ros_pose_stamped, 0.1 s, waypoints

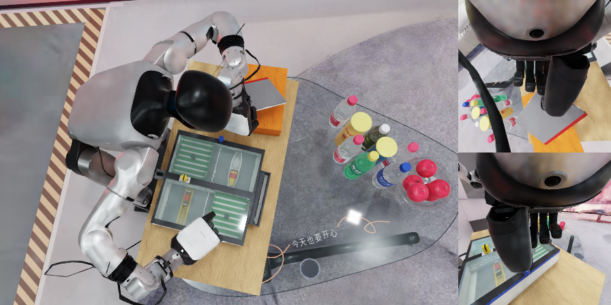R 145 -235 310, -5 23 -97, 61 78 15, 45, tips 7 80 205, -10 178 199, -14 78 131, -32 79 122, -51 87 115. L 216 138 351, -3 73 -68, 8 68 73, 9, tips -58 -106 196, -69 -156 185, -50 -79 119, -66 -79 108, -83 -83 96. Camera 234 -315 1457, -4 27 -96, 99 16 0
right_pose: {position: {x: 0.1452, y: -0.2352, z: 0.3102}, orientation: {x: -0.315, y: -0.942, z: -0.099, w: 0.061}}
right_gripper: {position: 0.0453}
right_thumb: {thumb_x: 0.0068, thumb_y: 0.0796, thumb_z: 0.2051}
right_index: {index_x: -0.0100, index_y: 0.1781, index_z: 0.1993}
right_middle: {middle_x: -0.0143, middle_y: 0.0783, middle_z: 0.1307}
right_ring: {ring_x: -0.0317, ring_y: 0.0795, ring_z: 0.1217}
right_little: {little_x: -0.0515, little_y: 0.0872, little_z: 0.1153}
left_pose: {position: {x: 0.2156, y: 0.1376, z: 0.3505}, orientation: {x: -0.033, y: -0.917, z: -0.397, w: 0.031}}
left_gripper: {position: 0.0094}
left_thumb: {thumb_x: -0.0579, thumb_y: -0.1056, thumb_z: 0.1964}
left_index: {index_x: -0.0690, index_y: -0.1558, index_z: 0.1845}
left_middle: {middle_x: -0.0496, middle_y: -0.0791, middle_z: 0.1189}
left_ring: {ring_x: -0.0656, ring_y: -0.0785, ring_z: 0.1080}
left_little: {little_x: -0.0833, little_y: -0.0835, little_z: 0.0958}

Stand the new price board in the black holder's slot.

right_pose: {position: {x: 0.1488, y: -0.2048, z: 0.3260}, orientation: {x: -0.267, y: -0.956, z: -0.117, w: 0.018}}
right_gripper: {position: 0.0440}
right_thumb: {thumb_x: 0.0069, thumb_y: 0.0778, thumb_z: 0.2044}
right_index: {index_x: -0.0100, index_y: 0.1791, index_z: 0.1992}
right_little: {little_x: -0.0515, little_y: 0.0872, little_z: 0.1152}
left_pose: {position: {x: 0.2290, y: 0.1228, z: 0.3663}, orientation: {x: 0.007, y: -0.937, z: -0.344, w: 0.061}}
left_gripper: {position: 0.0000}
left_thumb: {thumb_x: -0.0578, thumb_y: -0.1049, thumb_z: 0.1964}
left_index: {index_x: -0.0691, index_y: -0.1567, index_z: 0.1846}
